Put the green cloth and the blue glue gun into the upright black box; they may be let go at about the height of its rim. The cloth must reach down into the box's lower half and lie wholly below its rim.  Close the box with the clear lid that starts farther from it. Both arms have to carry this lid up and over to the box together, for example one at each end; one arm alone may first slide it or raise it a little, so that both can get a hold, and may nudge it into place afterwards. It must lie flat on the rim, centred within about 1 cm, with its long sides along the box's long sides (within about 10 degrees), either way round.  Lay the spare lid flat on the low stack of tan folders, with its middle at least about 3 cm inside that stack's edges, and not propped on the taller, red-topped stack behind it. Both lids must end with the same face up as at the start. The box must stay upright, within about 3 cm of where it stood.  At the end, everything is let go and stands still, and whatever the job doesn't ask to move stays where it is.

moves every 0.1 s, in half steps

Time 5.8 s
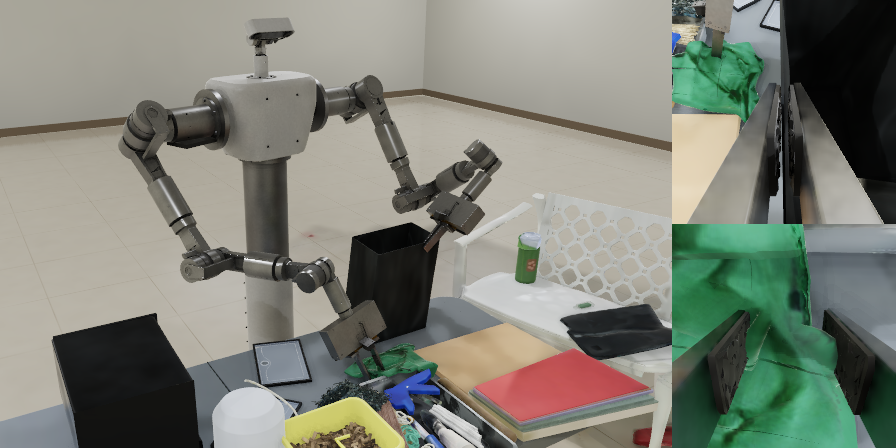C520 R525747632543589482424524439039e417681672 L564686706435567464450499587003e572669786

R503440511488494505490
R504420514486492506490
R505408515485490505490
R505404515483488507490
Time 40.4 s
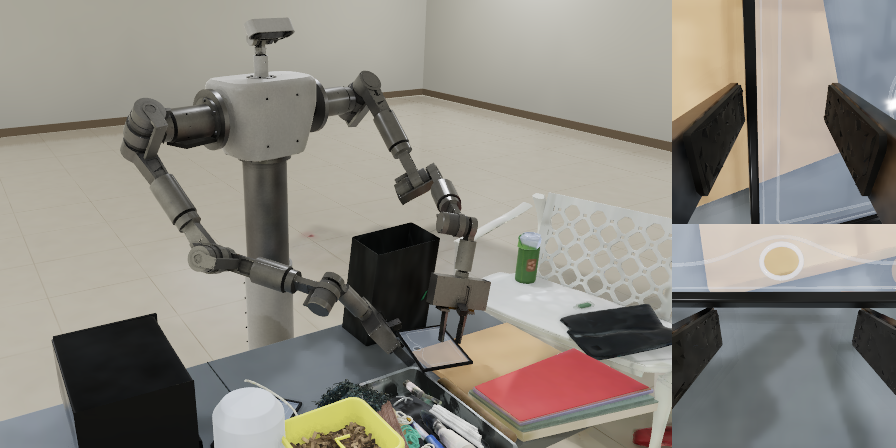C520 R548745653562577516525501403077e422674660 L579739662483595474405477477045e572645756

R536530535 L527540535497498500500
R521528521 L514536520
R512524513 L505534512
R509516505 L499522504
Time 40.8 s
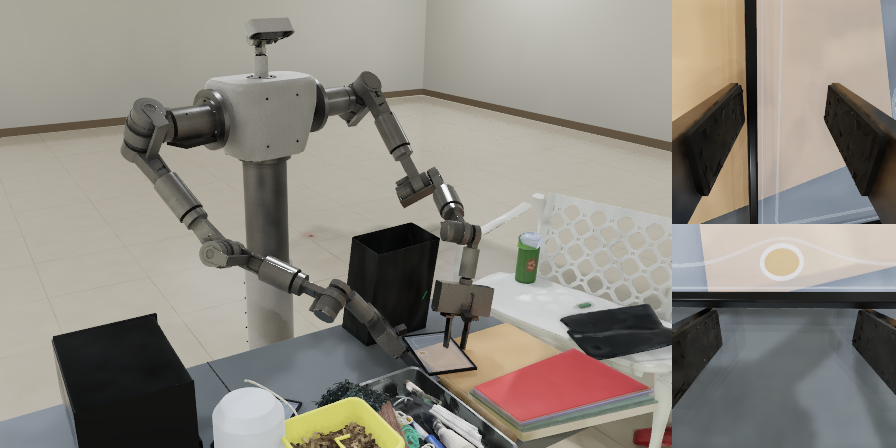C520 R551751657562577516525501403077e427672664 L583746667484595473405477477045e574649761

R504510501 L497514500
R496504499 L496504499499500501513
R489498498 L497498500499500501513
R483500495 L501496501500500500522
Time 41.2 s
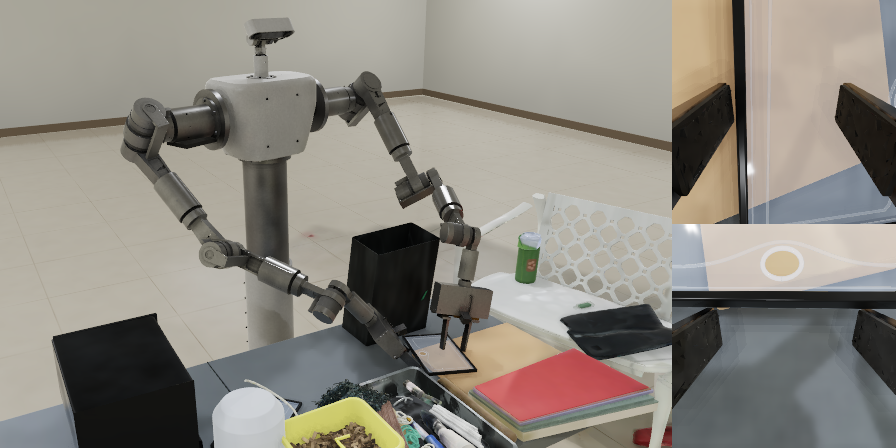C520 R551750657564575516524501403077e426673664 L581747666483594472406476477065e573650760

R480502493 L504494501500500500519
R487500496 L503498500500500500505
R496500499 L500500500
hold
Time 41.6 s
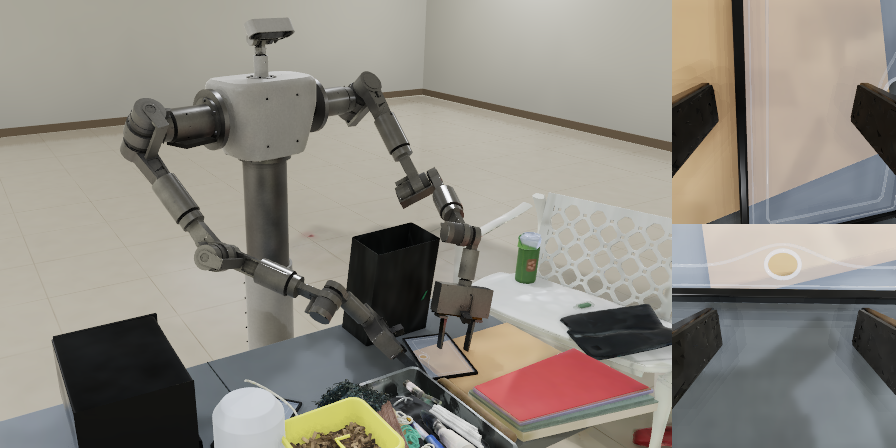C520 R549750656564575516524501403077e423675663 L582746666483595472406476477076e574650761

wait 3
R488490492500502503500 L496482499
R478480486500502506500 L491464495
R456464474496504510500 L487438491500500500495
R440446465496506513500 L482416490500500500495
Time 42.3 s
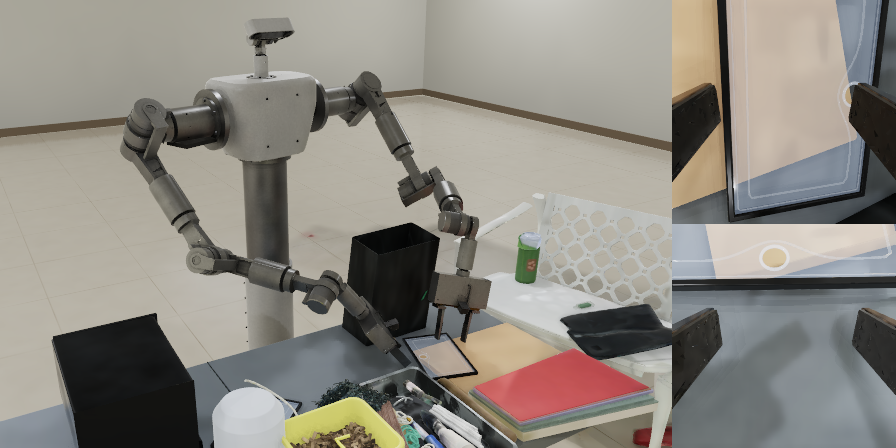C520 R543744653560579514521502402077e419676659 L579736665482594472406475476073e576649762

R422438452495506517500 L487432494
R413428447495508520500 L491454495
R408434441491502522500 L496478499
R406442437490498523500 L500496500
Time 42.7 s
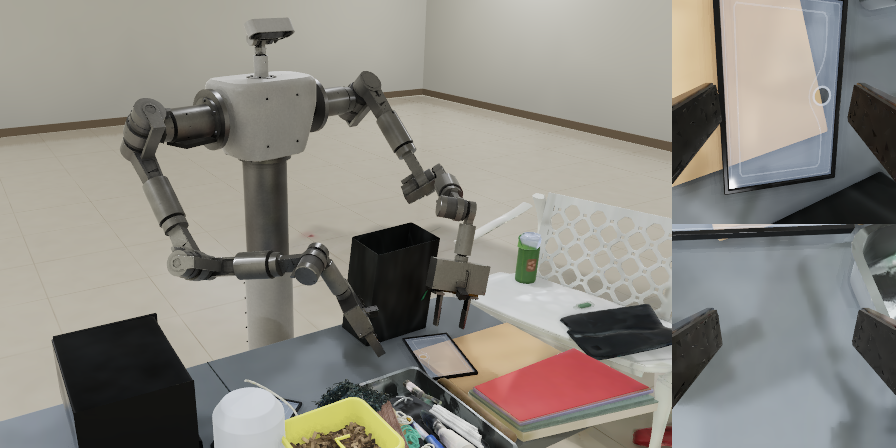C520 R523730642547588509518500402077e411675648 L577727663483594472406476477072e578647763

R403454432486490525500
R400466426483482525500
R399482421480476528500
R401496419479470529500
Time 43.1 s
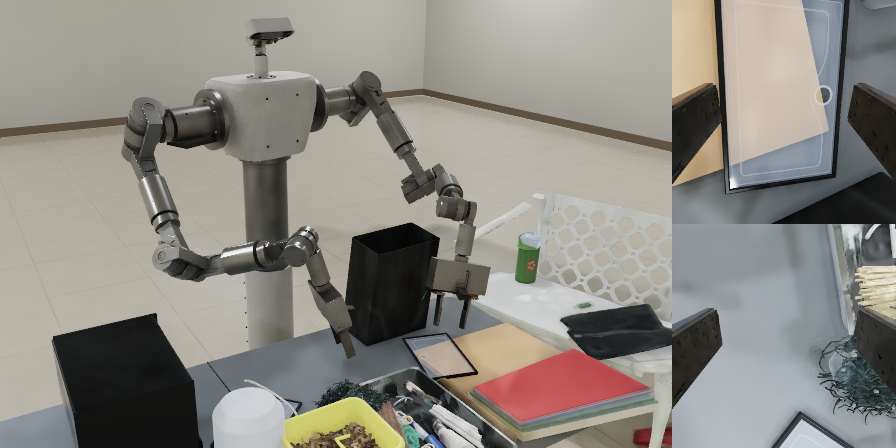C520 R502724626527596502534492406077e406670636 L577727664483594472406476477072e578647763

R402504418477466528500e476480457
R402510418476462527500e470484465
R401514419477462528500
R399514418477462528500
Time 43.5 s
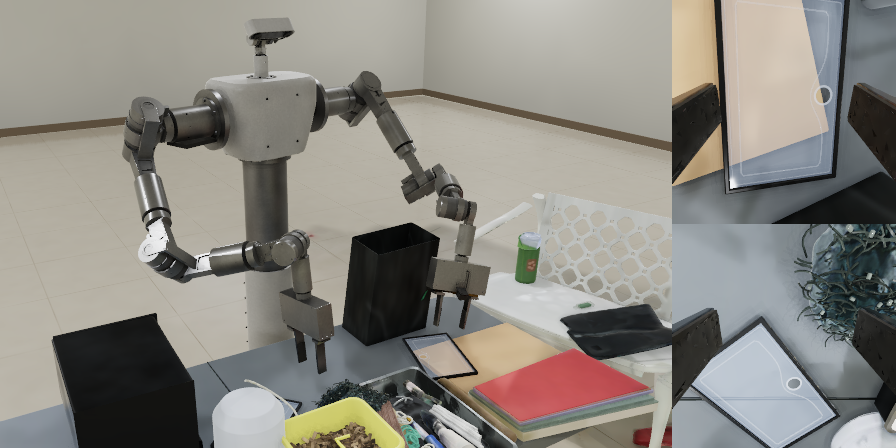C520 R480727609508599490562487423077e399666627 L577727664483594472406476477072e578647763

R402512418477462528500
R400514416476462530500
R402514418475462528500e449500482
R400514416476462527500e441504488
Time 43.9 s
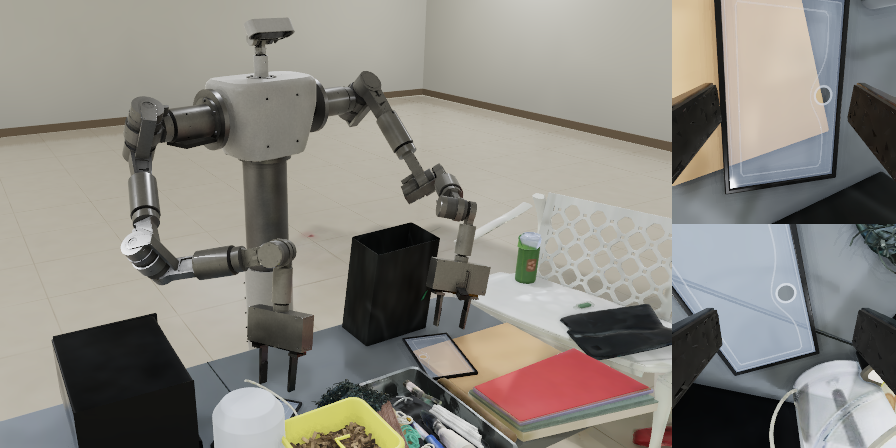C520 R459729590492595471585491448077e389663620 L577727664483594472406476477072e578647763

R412512427480466525500
R423510436483472522500
R445508456487480515500
R466506472492488509500e475512507
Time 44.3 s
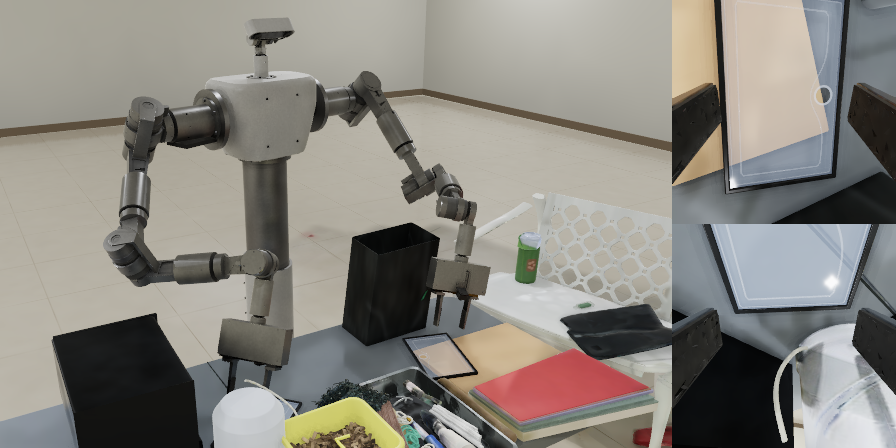C520 R444731579485590458594499465077e379663618 L577727664483594472406476477072e578647763

R484502485496494504500e491512510
R496502499
hold
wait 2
R501512493492500503500
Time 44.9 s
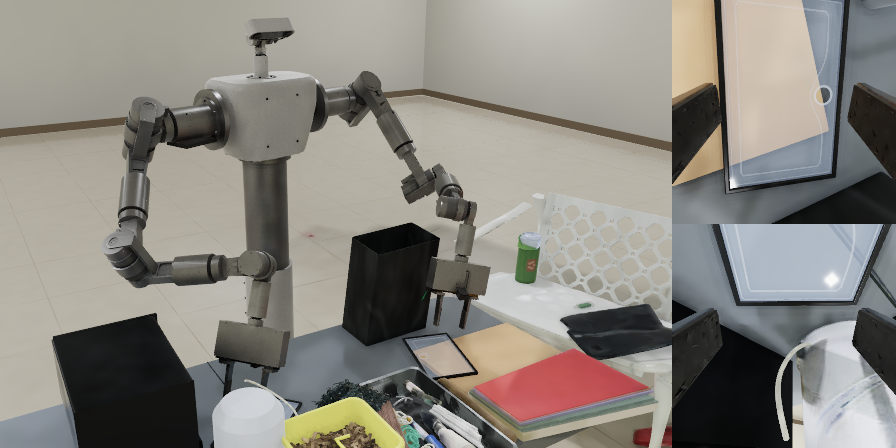C520 R443732577485588456594500467077e378665619 L577727664483594472406476477072e578647763

R499526486485500505500
R497544476476498508500
R495556466469498510500e522540547
R492552458476500508500e518538546
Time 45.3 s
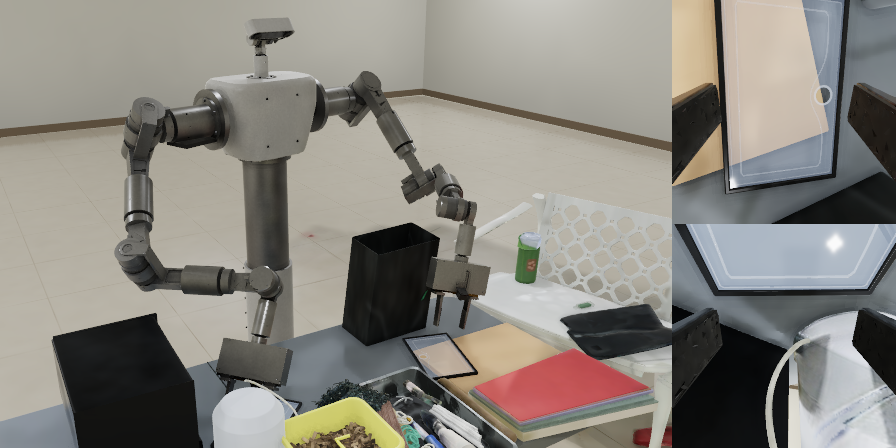C520 R442742571480578441595500467077e381669625 L577727664483594472406476477072e578647763

R488546454486500506500
R486536447492500503500
R483530447
R490526467e499512513
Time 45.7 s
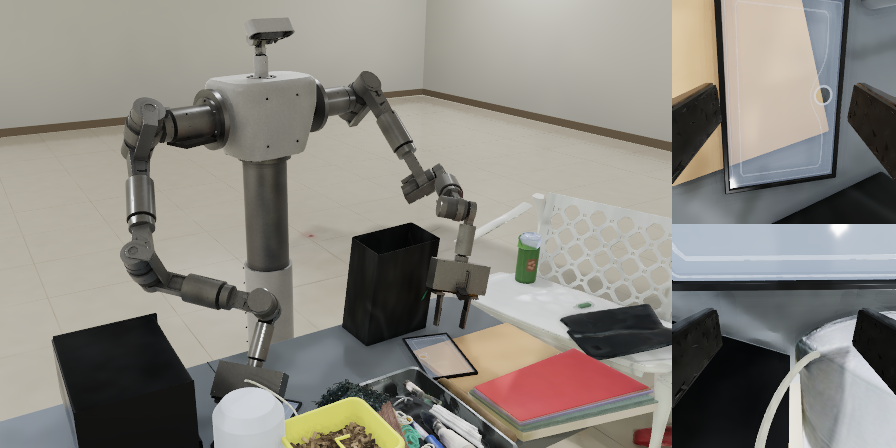C520 R439749560478574436594500467077e383671627 L577727664483594472406476477072e578647763

R495524485e503516521
R500518508
R506508524500502500500
R507504544500510500500
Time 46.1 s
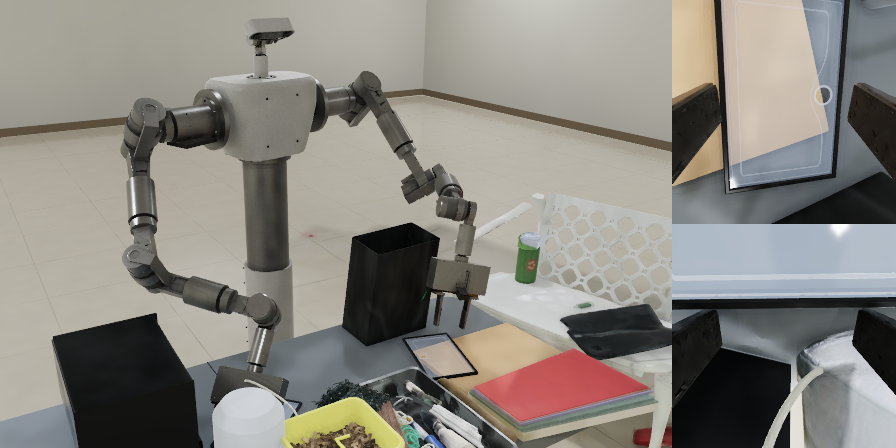C520 R439752562477574437594500465077e385674631 L577727664483594472406476477072e578647763

R508500560500516500500
R512500570504518498500
R517502577505520497500
R520502580511520494500e533512532
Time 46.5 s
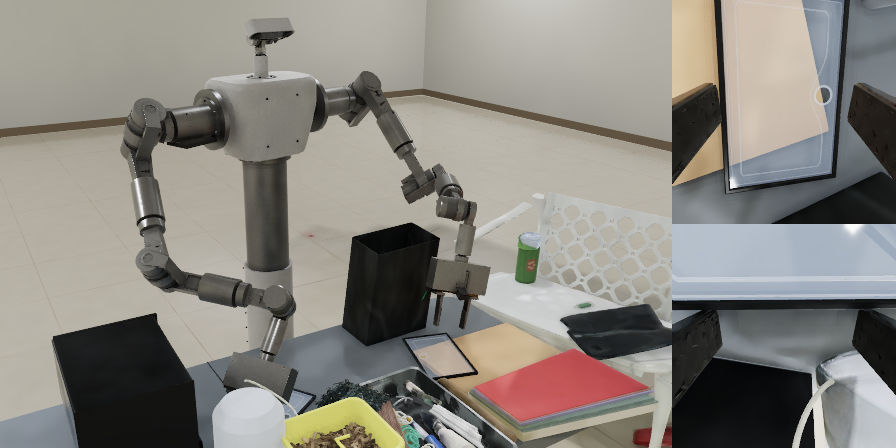C520 R442752577470576443588499452077e391676636 L577727664483594472406476477072e578647763

R523502579519520490500
R524504578525522484500
R528504576527522481500
R532504575530522479500 L484502497501498501500
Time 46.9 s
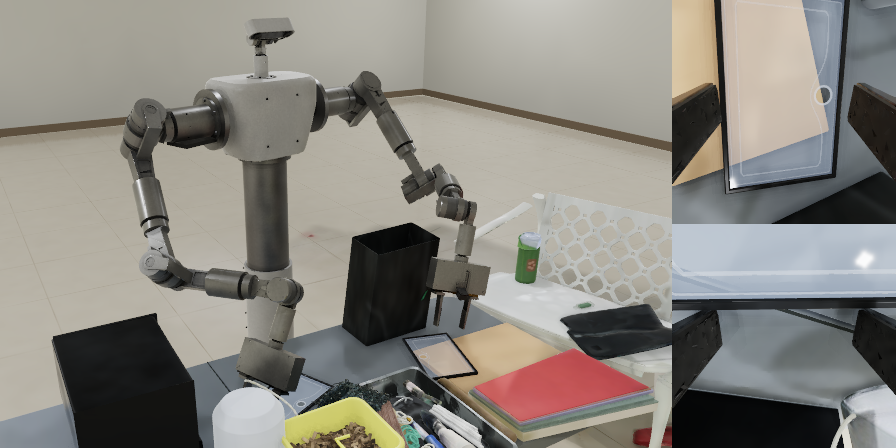C520 R448753594472589464579500438077e394677640 L577727664483594472406476476072e577647763

R535504575531522474500 L470506495504496501500
R536504570530522473500 L440512489504492501495
R539504570528522474500 L416516486506488503495
R541504569524520476500 L396522485507488504495
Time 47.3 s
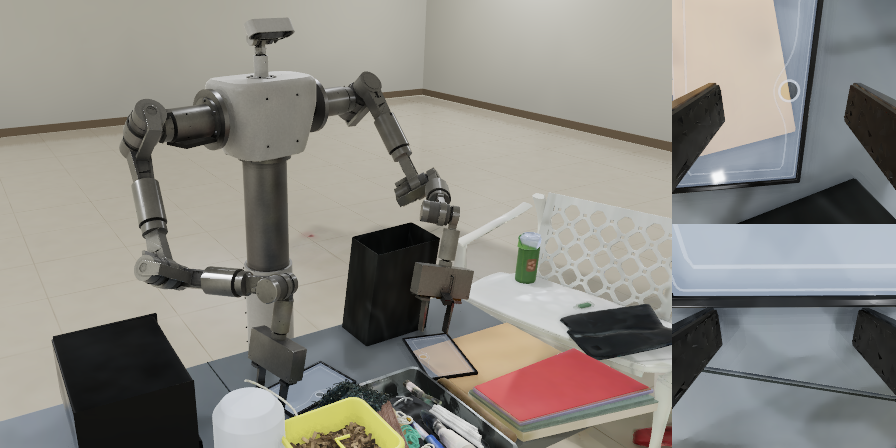C520 R456754610486598488567500426077e394679643 L563730662483595475409475468067e571650759

R545504567521520476500 L383524481507486504500
R547504564516522482500 L378524480510486504500e417526464
R549504562511522485500 L378524480510486504500e411520461
R547502555505518491500 L388520481507488504495
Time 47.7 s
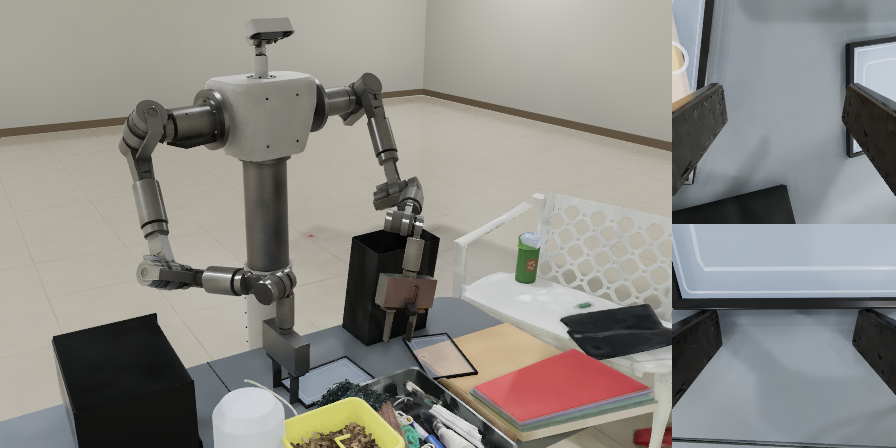C520 R466754623498600500554501416077e395682649 L538735657483596480414475456064e555654752

R542500549503516497500 L407516487506490503495
R533500535501512499500 L434510489504492501500
R525500523500506500500 L454506491501496501500
R512500511 L480504495
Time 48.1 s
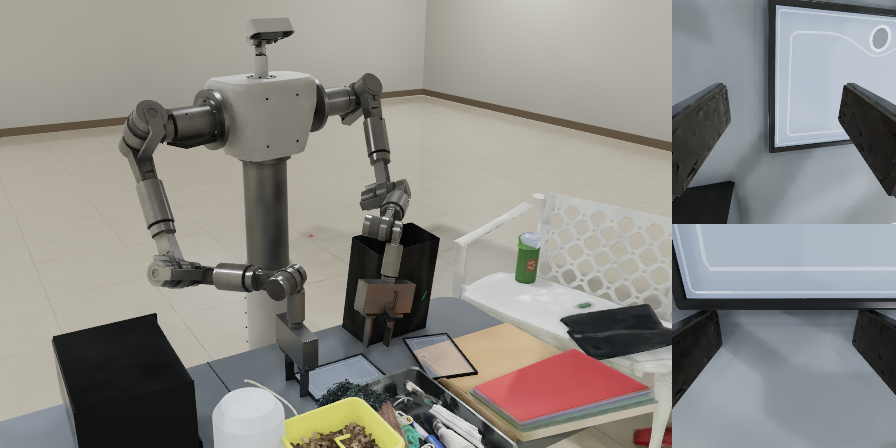C520 R472754630499600501548501412077e400683654 L526738656483597481416476451061e546655748

R503500503
hold
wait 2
L494514497
L490526493499504499500
